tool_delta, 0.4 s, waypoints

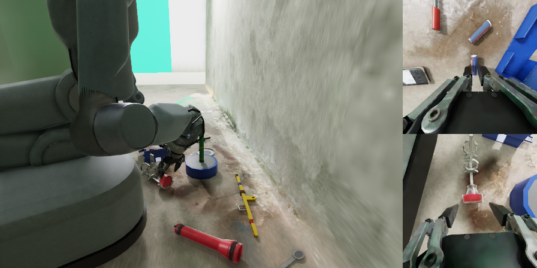R -139 480 776, -31 90 30, 69 0 72, 73. L -343 530 1122, 2 100 1, 66 -1 -75, 13. Camera 558, 0 36 93, 100 0 0

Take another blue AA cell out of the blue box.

R500500500500500500501 L499497512500500500487
